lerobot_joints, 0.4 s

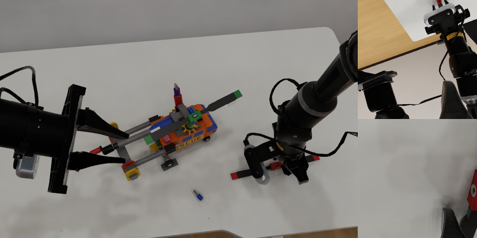R joints 19 135 -52 -53 18 -28, 287 -266 18, 3 -26 -97, 99 14 0, 36. L joints -11 88 -41 -67 57 -34, 231 92 299, -1 -81 -58, 94 -21 28, 29. Camera 19 24 718, 51 -6 -86, -11 -99 0
{"right_j1.pos": 18.7, "right_j2.pos": 135.4, "right_j3.pos": -51.9, "right_j4.pos": -52.9, "right_j5.pos": 18.3, "right_j6.pos": -27.6, "right_grip.pos": 36, "left_j1.pos": -10.8, "left_j2.pos": 88.1, "left_j3.pos": -41.0, "left_j4.pos": -67.3, "left_j5.pos": 57.4, "left_j6.pos": -33.9, "left_grip.pos": 30}

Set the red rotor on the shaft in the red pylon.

{"right_j1.pos": 18.6, "right_j2.pos": 136.0, "right_j3.pos": -52.1, "right_j4.pos": -54.3, "right_j5.pos": 18.0, "right_j6.pos": -26.1, "right_grip.pos": 36, "left_j1.pos": -10.8, "left_j2.pos": 88.1, "left_j3.pos": -41.0, "left_j4.pos": -67.3, "left_j5.pos": 57.4, "left_j6.pos": -33.9, "left_grip.pos": 30}
